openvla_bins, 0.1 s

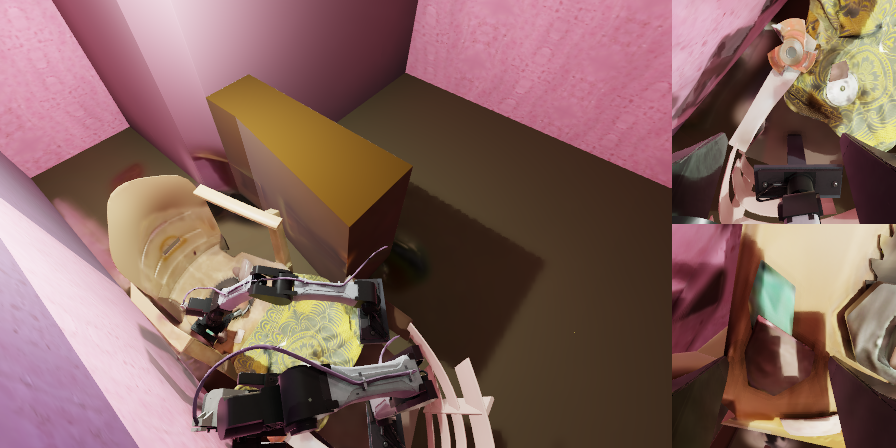R -453 420 1272, -41 58 70, 38 -60 71, 75. L -139 395 678, -49 51 71, -5 -83 56, 87. Camera 1327, 0 -58 -82

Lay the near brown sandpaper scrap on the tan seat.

127 124 122 128 126 129 220 128 128 128 128 128 128 255
